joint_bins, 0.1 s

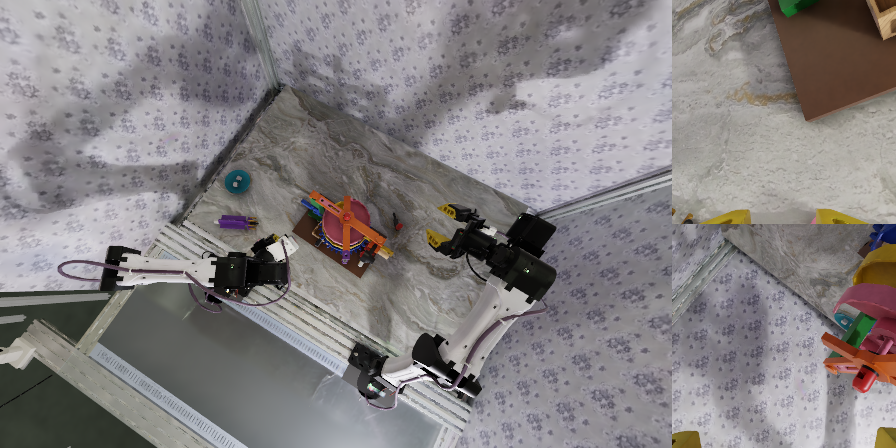R joints -3 117 137 -88 -56 71, 422 -185 328, 25 82 -52, -79 -14 -59, 58. L joints -63 61 43 -55 -38 -26, 187 178 128, 64 10 -76, -33 -85 -40, 20. Camera 168 -44 942, 20 11 -97, 50 -87 0

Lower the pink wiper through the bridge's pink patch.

128 128 128 128 128 128 157 137 128 129 124 137 122 52
